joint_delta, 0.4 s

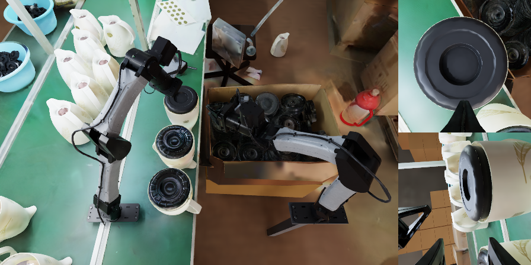R joints 51 98 64 21 0 90, 330 15 248, 60 76 -23, -15 -18 -97, 37. L joints -33 123 148 -90 0 0, 389 153 293, 35 -23 -91, -54 -84 0, 0. Camera -162 43 950, 49 2 -87, 0 -100 -2

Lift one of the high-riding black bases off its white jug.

R501530529504502501499 L511492459542499497500
